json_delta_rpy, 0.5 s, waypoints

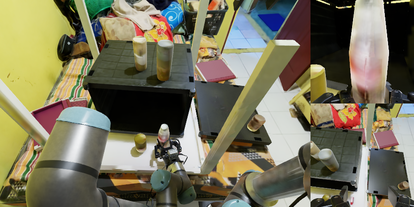R 389 -240 751, 45 -1 -89, 2 -100 2, 73. L 359 -61 92, 92 25 -31, 26 -97 -2, 55. Camera -27 -7 907, 62 -1 -79, -1 -100 1

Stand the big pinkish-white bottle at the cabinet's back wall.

{"right": {"position": {"x": -0.1, "y": -0.2, "z": 0.0}, "rotation": {"roll": -0.1, "pitch": 0.1, "yaw": 0.0}}, "left": {"position": {"x": -2.5, "y": 0.5, "z": 12.1}, "rotation": {"roll": 0.0, "pitch": 0.0, "yaw": 0.1}, "grip": 0.17}}
